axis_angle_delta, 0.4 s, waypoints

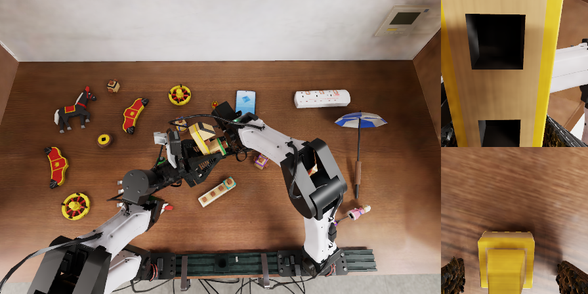R 364 -28 14, 17 4 -98, 26 -97 0, 62. L 256 30 279, 38 -89 23, -84 -23 49, 53. Camera 14 29 860, 39 -2 -92, -2 -100 1

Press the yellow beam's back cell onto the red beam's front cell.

right position: -1.8 0.2 6.5; rotation: 0.92 0.36 -0.15 8.8; gripper: 6.2
left position: -1.1 2.9 0.7; rotation: 0.33 0.34 -0.88 4.4; gripper: 1.2
